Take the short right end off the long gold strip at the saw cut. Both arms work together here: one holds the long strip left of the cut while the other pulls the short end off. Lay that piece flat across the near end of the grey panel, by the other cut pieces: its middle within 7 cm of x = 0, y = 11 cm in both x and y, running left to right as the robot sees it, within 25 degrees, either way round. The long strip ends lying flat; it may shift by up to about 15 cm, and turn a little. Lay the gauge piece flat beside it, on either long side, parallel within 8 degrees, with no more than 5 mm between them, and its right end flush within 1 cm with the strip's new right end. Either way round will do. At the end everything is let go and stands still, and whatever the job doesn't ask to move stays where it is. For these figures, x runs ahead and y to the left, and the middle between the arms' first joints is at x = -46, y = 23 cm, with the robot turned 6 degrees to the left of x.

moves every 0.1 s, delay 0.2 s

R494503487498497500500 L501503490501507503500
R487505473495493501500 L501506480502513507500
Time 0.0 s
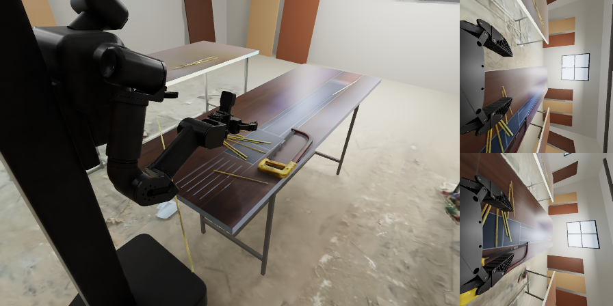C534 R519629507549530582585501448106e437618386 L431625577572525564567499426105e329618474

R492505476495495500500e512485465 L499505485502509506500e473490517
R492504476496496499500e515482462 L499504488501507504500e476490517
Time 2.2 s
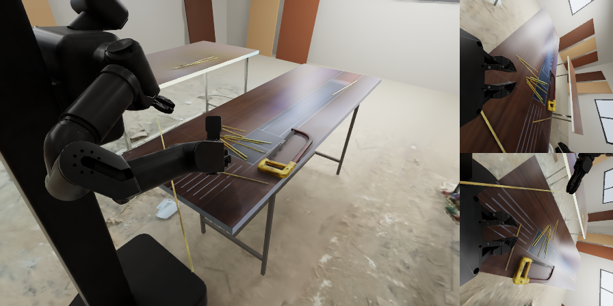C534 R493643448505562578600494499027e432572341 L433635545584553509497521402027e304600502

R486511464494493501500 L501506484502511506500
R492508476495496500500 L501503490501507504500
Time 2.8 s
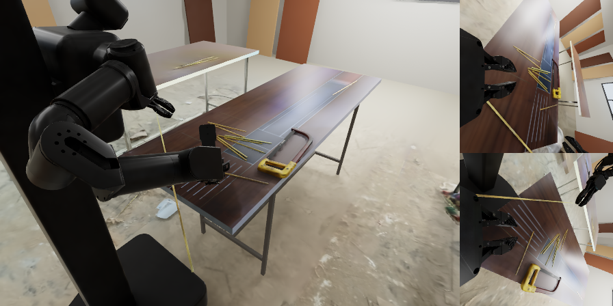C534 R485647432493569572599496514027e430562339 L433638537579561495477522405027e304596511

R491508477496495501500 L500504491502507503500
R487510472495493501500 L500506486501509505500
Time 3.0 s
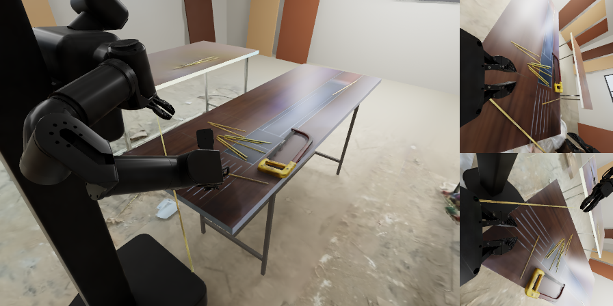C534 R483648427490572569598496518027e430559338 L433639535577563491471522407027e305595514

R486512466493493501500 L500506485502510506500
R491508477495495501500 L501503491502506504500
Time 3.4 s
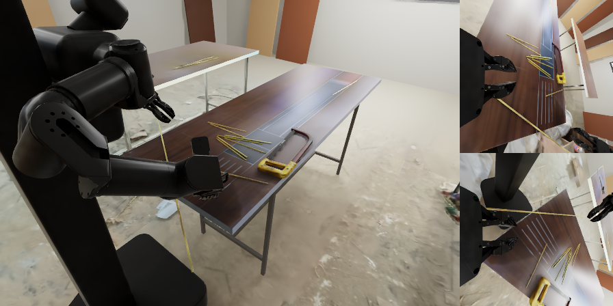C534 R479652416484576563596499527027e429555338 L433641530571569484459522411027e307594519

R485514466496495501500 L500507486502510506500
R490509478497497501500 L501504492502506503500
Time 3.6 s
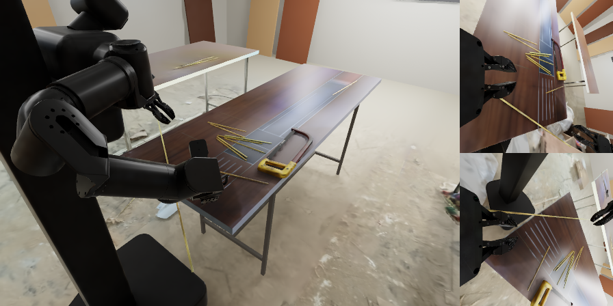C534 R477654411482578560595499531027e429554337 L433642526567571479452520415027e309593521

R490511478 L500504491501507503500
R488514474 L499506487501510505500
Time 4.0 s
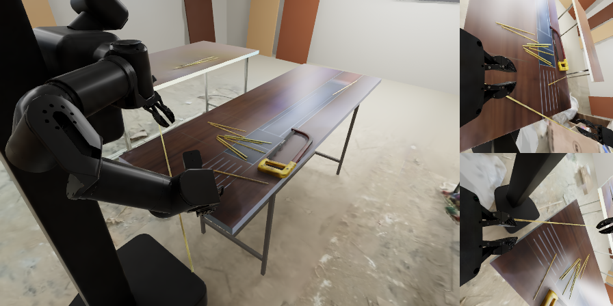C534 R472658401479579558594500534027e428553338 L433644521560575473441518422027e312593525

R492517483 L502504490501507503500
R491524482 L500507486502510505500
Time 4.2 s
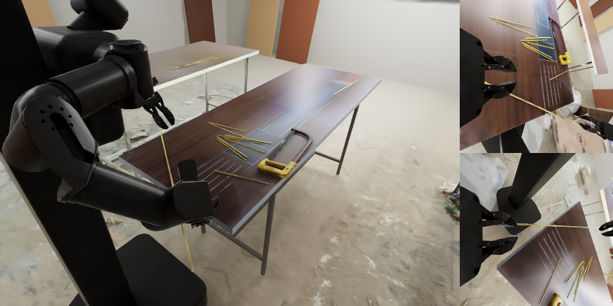C534 R471660397479579558594500533027e427553338 L433645519557577471437518424027e314593527

R490529478e507514500 L502507484502511505500
R495517488e507507499 L501508480502513507500
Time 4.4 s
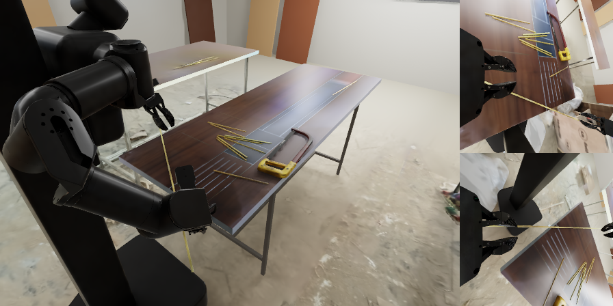C534 R468665392479579558594500533027e427555338 L433646516551580468431516430027e317594529

R498506496 L501510478502515508500
L502511477502516508500
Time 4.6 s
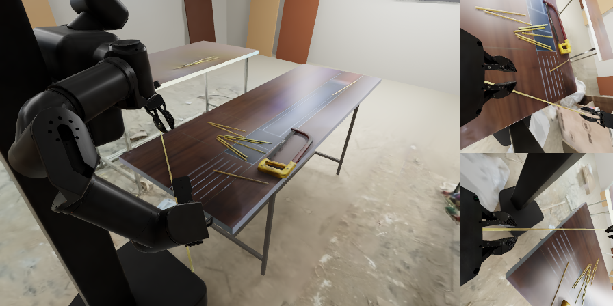C534 R467670389479579558594501533027e428557338 L433648512544583465424513437027e322595531

L502512477503517508500
L502512477503517508500
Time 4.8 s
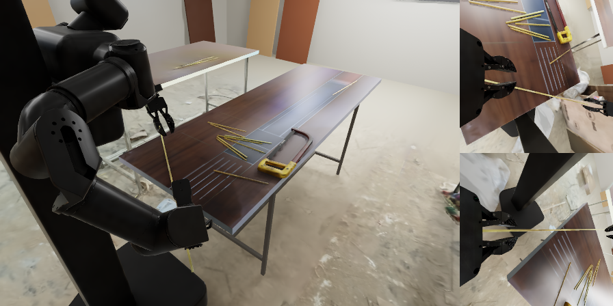C534 R467670389479579558594501533027e428557338 L433651507534585461416509446027e327596533

L501512477503516509500
L502516475502510506500
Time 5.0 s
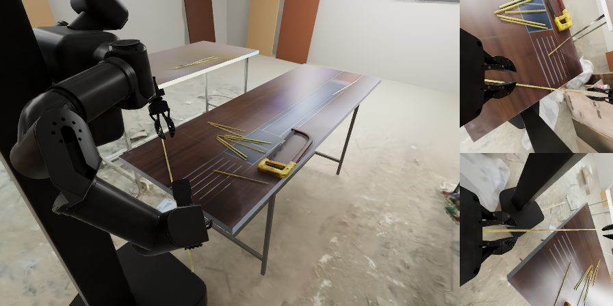C534 R467670389479579558594501533027e428557338 L433653502524588459410505457027e334598535

L503519473501505502500
L500520473500503501500
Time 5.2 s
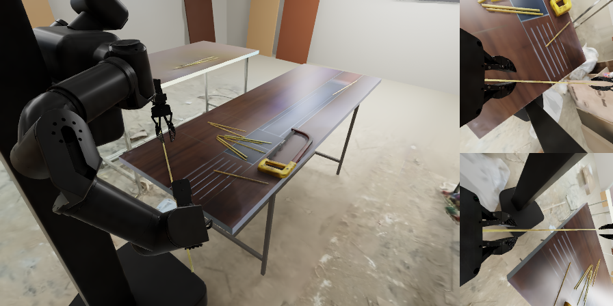C534 R467670389479579558594501533027e429557338 L433655499517589459407501464027e339599535

L499512483
L499512489
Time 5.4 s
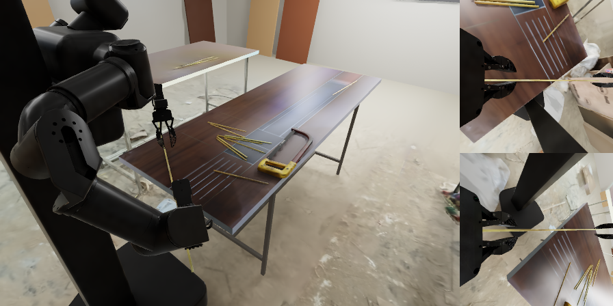C534 R467670389479579558594500533027e429557338 L434660492515590459406501467027e342601534

L501514492
L499515490
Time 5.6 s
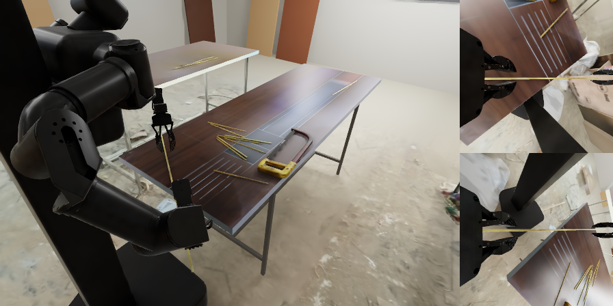C534 R467670389479579558594500533027e429557338 L434662491515590459406501467027e342602533

L500512492
L500510493
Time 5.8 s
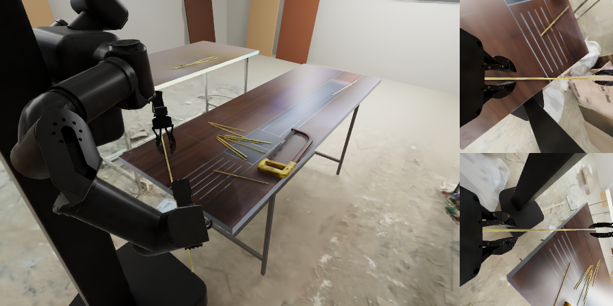C534 R467670389479579558594500533027e429557338 L434665489515590459406500467027e343603532

L500508494
L500508495
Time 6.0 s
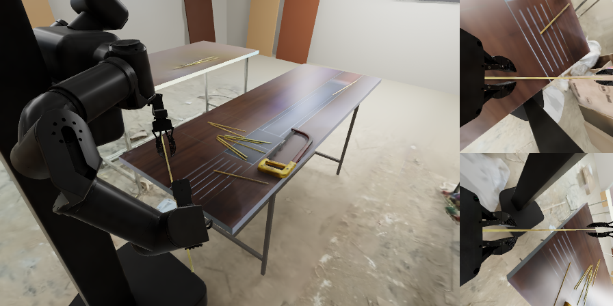C534 R467670389479579558594500533027e429557338 L434666488515590459406500467027e343604531

L500507496
L500507495
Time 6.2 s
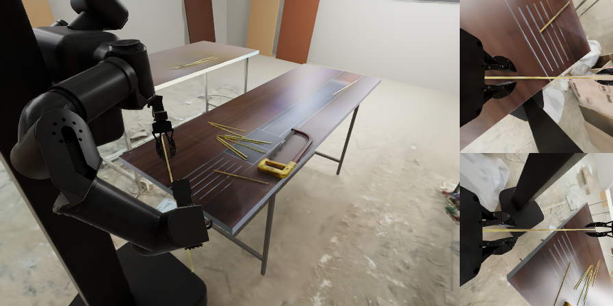C534 R467670389479579558594500533027e429557338 L434668487515590459406500467027e343604530

L500507495
L500504497
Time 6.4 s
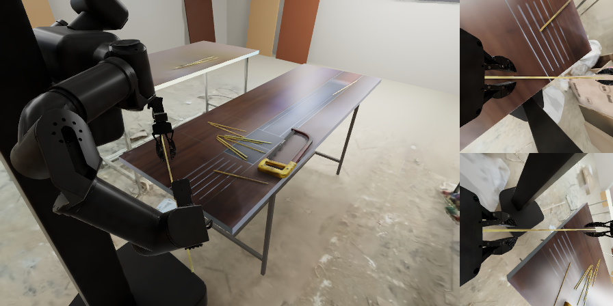C534 R467670389479579558594500533027e429557338 L434669486515590459406500467027e343605530

L500502499
hold
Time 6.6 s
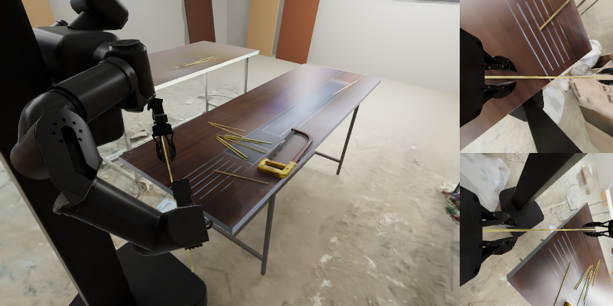C534 R467670389479579558594500533027e429557338 L434670485514590459406500467027e343605529

hold
R499503500 L501504499
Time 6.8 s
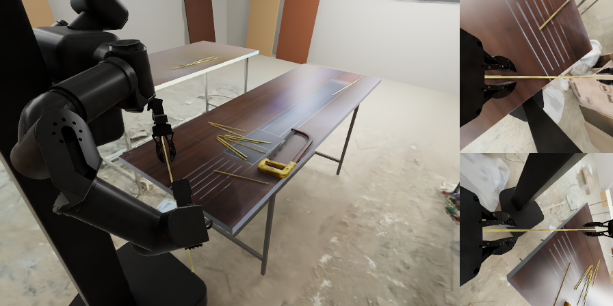C534 R467670389479579558594500533027e429557338 L434670485514590459406500467027e343605529

R498506500 L501506499
R498507499 L499507499
R498507499 L500507499
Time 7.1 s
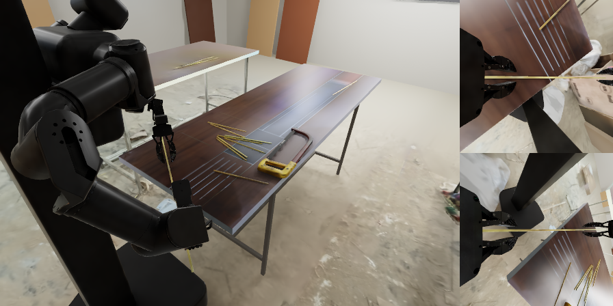C534 R467671389479579558594500533027e429558338 L434671485515590459406500467027e343605529

R498507499500501500500 L500508499
R498507500 L500507499
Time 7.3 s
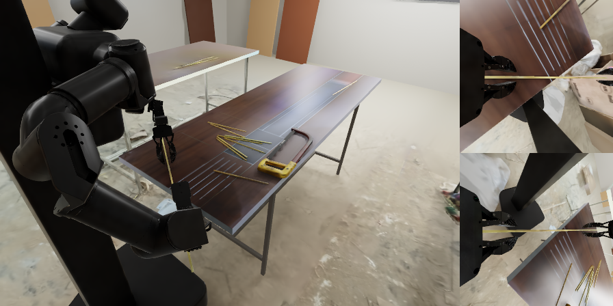C534 R467672389479579558594500533027e429559338 L434673485515590459406500467027e343606529

R498504500500501500473 L499505499500500501474
R499501500500501500473 L500502499500500500474
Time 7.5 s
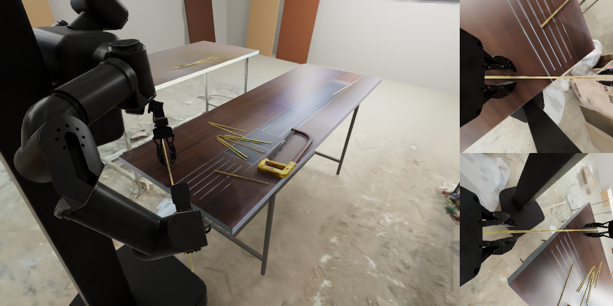C534 R466674389480579558595500533027e429560338 L434674485515590459406500467027e343606528

R500500500500500500482 L500500500500500500483
R500500500500500500495 L500500501500500500495
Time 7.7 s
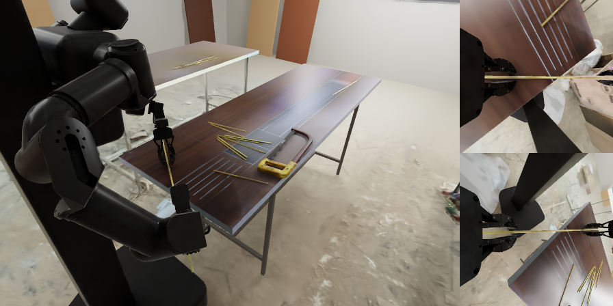C534 R466674389480579558595500532006e428560339 L434674485514590459406500467006e343606528

R499500500500500500495 L500500501500500500495
R499500500500500500495 L500500501500500500495
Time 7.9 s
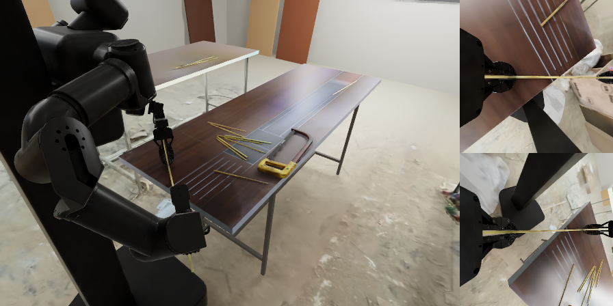C534 R466674389480579558595500532006e428560339 L434674485514590458405500467006e343606528

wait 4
R501500498
R501499496
R502499493
R503500491
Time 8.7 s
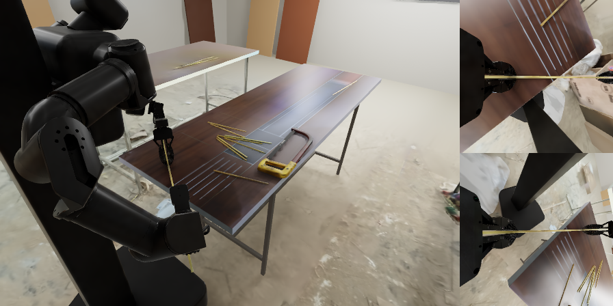C534 R466674389480579558595500532006e428560339 L434674485514590458405500467006e343606528

R505500488
R505499487
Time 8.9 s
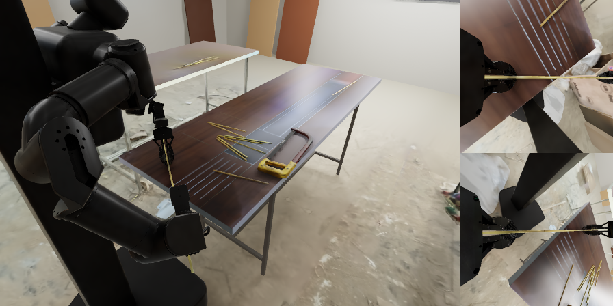C534 R466674387480579558595500532006e429560338 L434674485514590458405500467006e343606528

R506496487
R505494488
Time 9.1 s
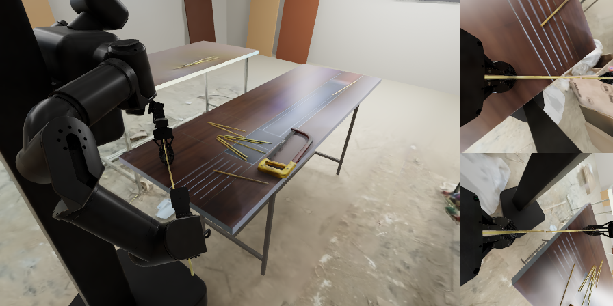C534 R467674385480579558595500532006e430560338 L434674485514590458406500467006e343606528

R504490491
R503487493
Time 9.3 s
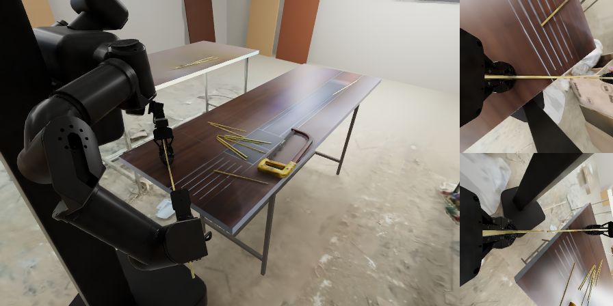C534 R468672383480579558595500532006e430559338 L434674485514590459406500467006e343606528

R502490497
R501496498
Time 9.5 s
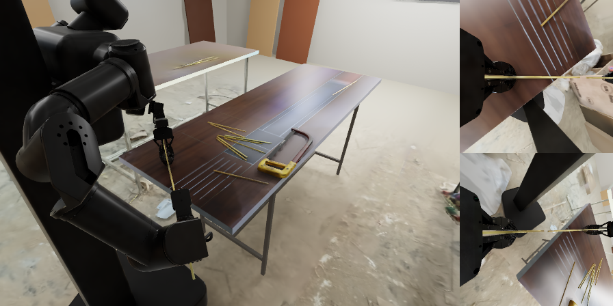C534 R468670381480579558595500532006e430558338 L434674485514590459406500467006e343606528

hold
hold
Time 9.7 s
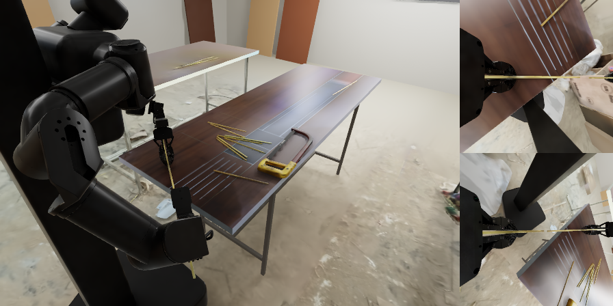C534 R469669381480579558595500532006e430557338 L434674485514590459406500467006e343606528

hold
R503493510502499496495 L504499504
R505486520503497493495 L508497508
R507486530503496492495 L511497512
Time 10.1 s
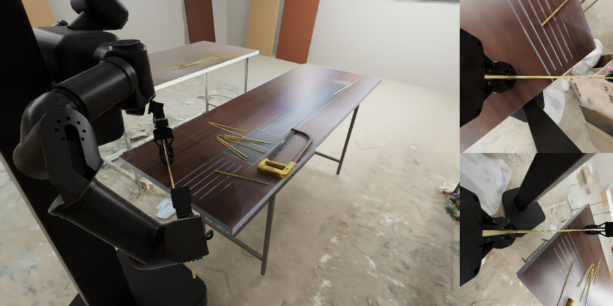C534 R469668382481579558594498533006e429556338 L434674486514590459405500467006e344606529

R509490533503496492495 L513498512
R508492531503496494495 L512499511
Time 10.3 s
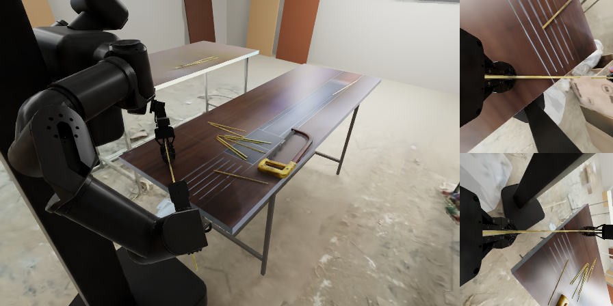C534 R470666388484579559593492535006e427556338 L436674488514590459405500467006e345606529

R509494532503496494495e504501499 L512499512
R510494536503495494495e506503499 L513499513
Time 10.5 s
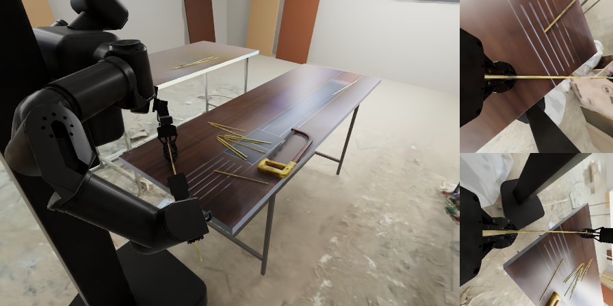C534 R471664394486578561592488538006e426556338 L439674491514590459406500467006e347605530

R507494538503495495495 L515499515
R505496524502497496495 L509499508
